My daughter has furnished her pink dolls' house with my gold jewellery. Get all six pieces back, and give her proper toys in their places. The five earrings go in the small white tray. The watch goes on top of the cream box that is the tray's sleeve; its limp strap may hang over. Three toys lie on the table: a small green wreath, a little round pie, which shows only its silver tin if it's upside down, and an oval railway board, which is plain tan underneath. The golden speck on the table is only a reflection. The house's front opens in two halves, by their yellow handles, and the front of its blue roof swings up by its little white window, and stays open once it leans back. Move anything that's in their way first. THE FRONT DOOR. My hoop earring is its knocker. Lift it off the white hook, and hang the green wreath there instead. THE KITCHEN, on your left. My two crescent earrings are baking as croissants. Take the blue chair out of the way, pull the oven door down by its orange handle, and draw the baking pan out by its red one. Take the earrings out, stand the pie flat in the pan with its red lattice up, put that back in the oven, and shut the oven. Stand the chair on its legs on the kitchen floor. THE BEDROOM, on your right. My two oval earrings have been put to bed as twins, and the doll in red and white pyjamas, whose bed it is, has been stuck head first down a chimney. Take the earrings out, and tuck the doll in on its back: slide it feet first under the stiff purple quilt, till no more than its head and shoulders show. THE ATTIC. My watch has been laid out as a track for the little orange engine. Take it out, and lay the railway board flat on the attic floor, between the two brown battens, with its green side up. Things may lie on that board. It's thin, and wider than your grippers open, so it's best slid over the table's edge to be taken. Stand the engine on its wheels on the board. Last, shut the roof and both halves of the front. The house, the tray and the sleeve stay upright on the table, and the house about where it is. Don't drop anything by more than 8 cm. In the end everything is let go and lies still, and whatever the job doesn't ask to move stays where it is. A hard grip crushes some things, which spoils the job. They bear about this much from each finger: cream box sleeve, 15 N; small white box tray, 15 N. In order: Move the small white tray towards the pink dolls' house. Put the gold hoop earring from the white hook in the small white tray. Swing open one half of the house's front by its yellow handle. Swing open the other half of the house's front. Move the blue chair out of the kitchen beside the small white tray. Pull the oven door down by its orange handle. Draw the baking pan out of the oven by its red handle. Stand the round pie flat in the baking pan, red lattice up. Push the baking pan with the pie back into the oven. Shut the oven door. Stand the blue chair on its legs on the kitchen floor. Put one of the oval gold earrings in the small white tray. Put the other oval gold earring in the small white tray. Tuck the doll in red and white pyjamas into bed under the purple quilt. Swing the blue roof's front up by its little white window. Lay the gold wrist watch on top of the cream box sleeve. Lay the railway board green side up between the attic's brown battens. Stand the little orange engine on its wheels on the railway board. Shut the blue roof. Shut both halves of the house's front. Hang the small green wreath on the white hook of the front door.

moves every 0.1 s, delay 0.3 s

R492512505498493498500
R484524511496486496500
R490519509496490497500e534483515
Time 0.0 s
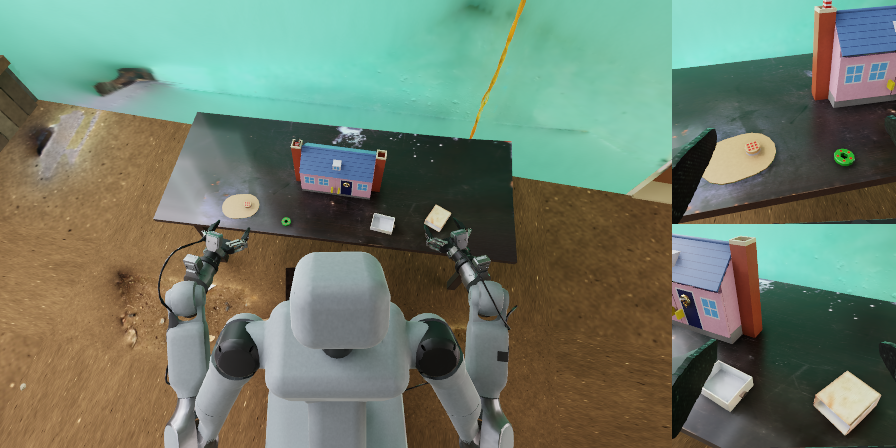C562 R586760394475527593596498527101e599767238 L421763392526529592596497474100e414770236

R490520509496490497500e535480518
R483527511495485495500
R490521509496490496500
R491519509497490496493
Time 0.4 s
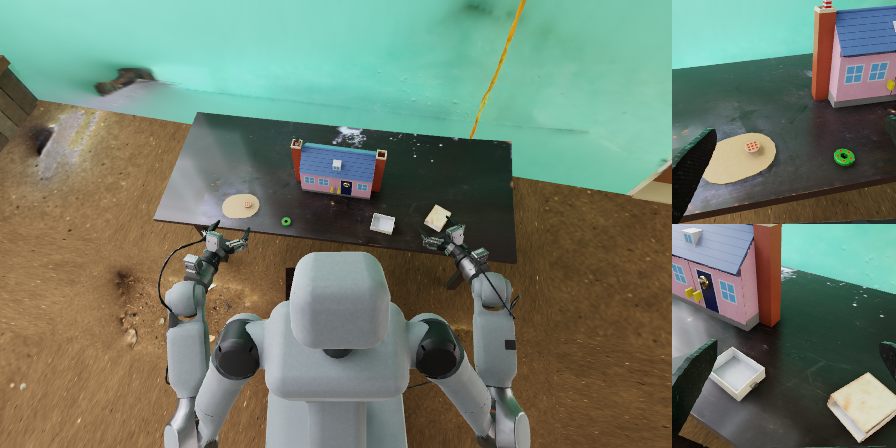C562 R580767397461533586590495543101e609762244 L421763392526529592596497474100e414770236

R483525511496486496493
R490519510496490497495e524483527
R490520509496490497500e523481531
R484525511495486495500
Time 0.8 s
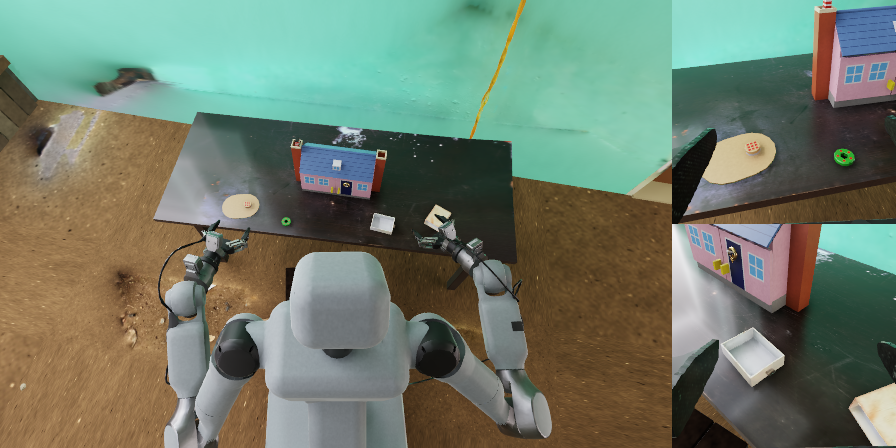C562 R574776402448540575580493559096e621756254 L421763392526529592596497474100e414770236

R490519509496490496500
R490519510497490497500
R484525511496485496500
R491518509497490497500
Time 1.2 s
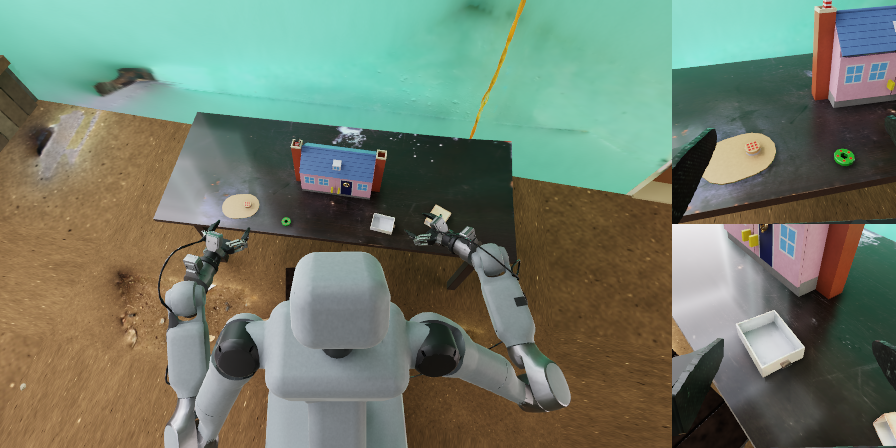C562 R568785406438548563568493573095e631749270 L421763392526529592596497474100e414770236

R492518511497491496490
R484526511495486495490
R490516511497490497492
R491513513497491498500
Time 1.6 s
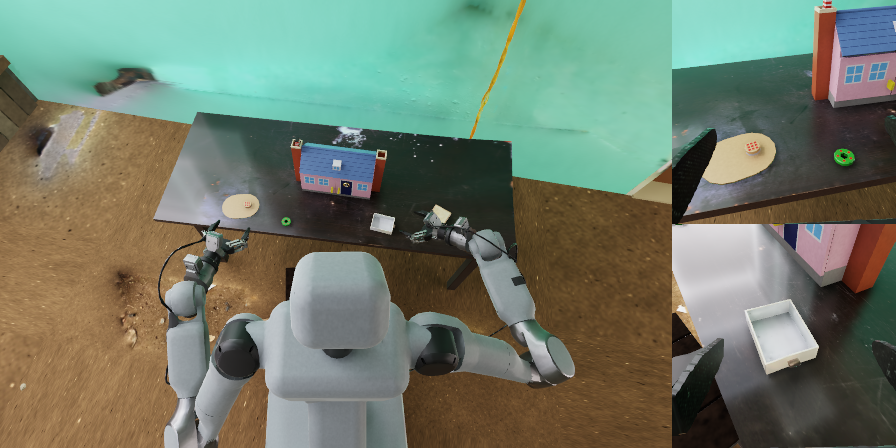C562 R563793408432553550556494582092e634747282 L421763392526529592596497474100e414770236

R489518510497489496500
R488516512497490497500
R494508508499495499500
R496507508499496499500
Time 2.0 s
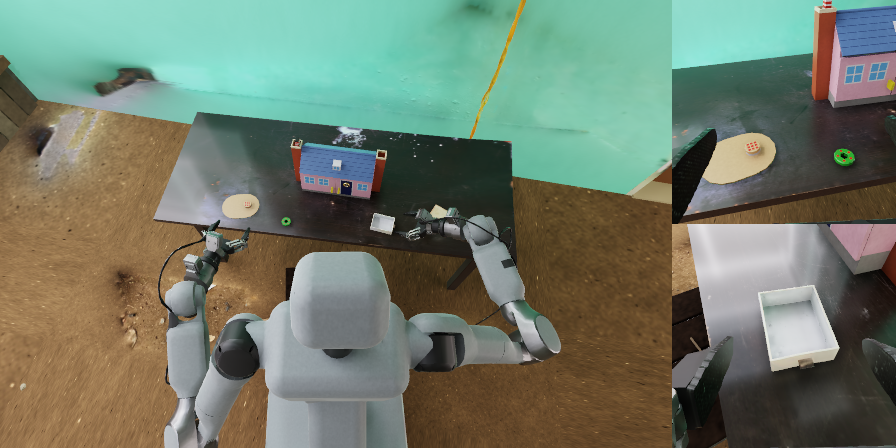C562 R558801412427559535541496591084e631751296 L421763392526529592596497474100e414770236

R495510505498495498500
R493508506498495498500
R496506505499496499500
R497505504499496499500
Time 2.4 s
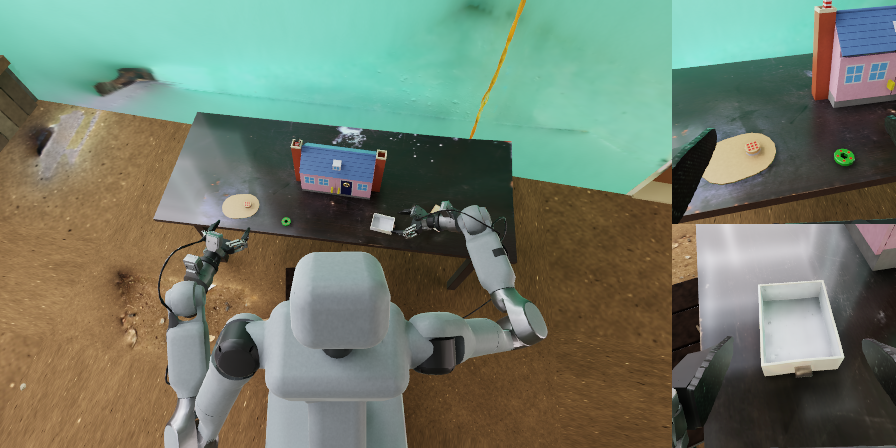C562 R555805415426562527533498595084e627755306 L421763392526529592596497474100e414770236

R497507503499497499500
R496505504499497499500
R496506503499496499500
R498503503e500494510
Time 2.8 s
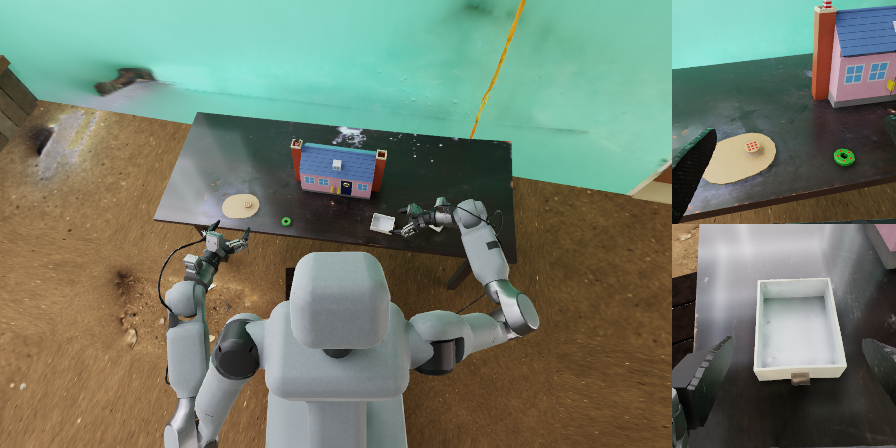C562 R554807416426563522528499596084e625756311 L421763392526529592596497474100e414770236

R500502502e503493504
R502501500
hold
hold
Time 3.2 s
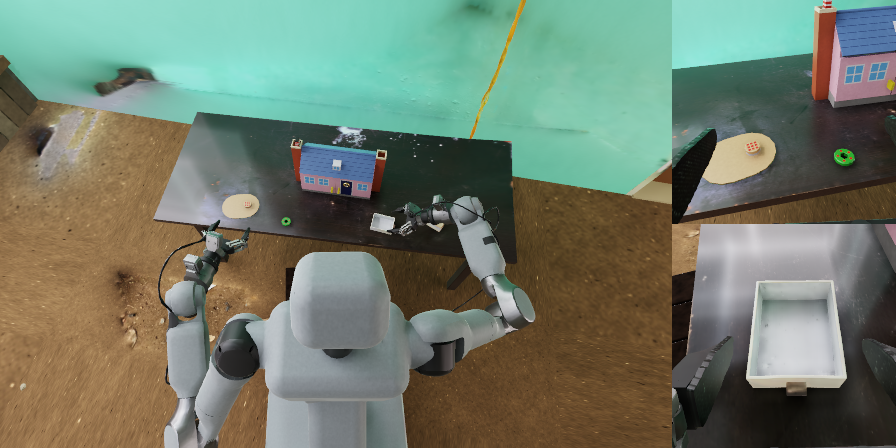C562 R553809417425564519525500597084e624756314 L421763392526529592596497474100e414770236

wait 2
R494505501
R490509502
R489510501
R493508502
R494506502
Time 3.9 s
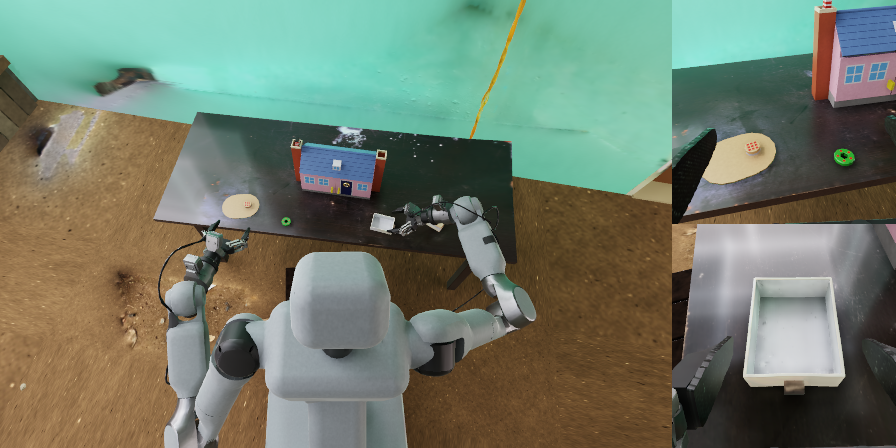C562 R551811417425564519525500597084e624756315 L421763392526529592596497474100e414770236

R494505502
R495505502e500497503
R495505501e501497503
R497505500
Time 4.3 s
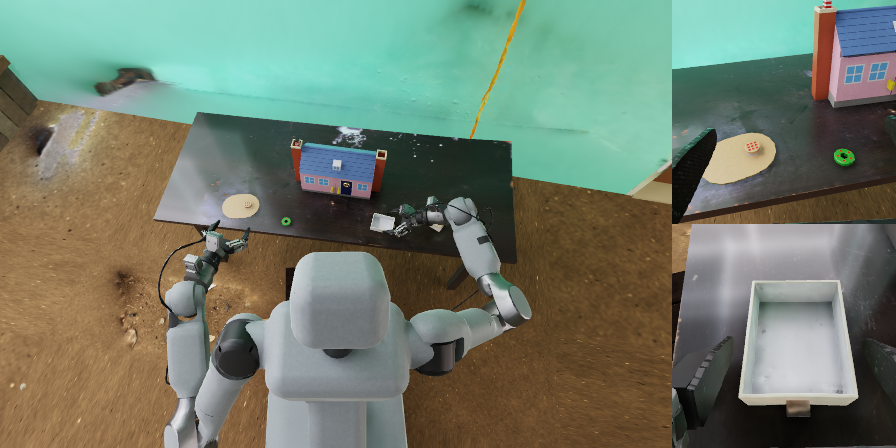C562 R548813418425564519525500597084e622757316 L421763392526529592596497474100e414770236

R497504501
R497502501500500499495
R499501501500500499495
R500500501500500500494
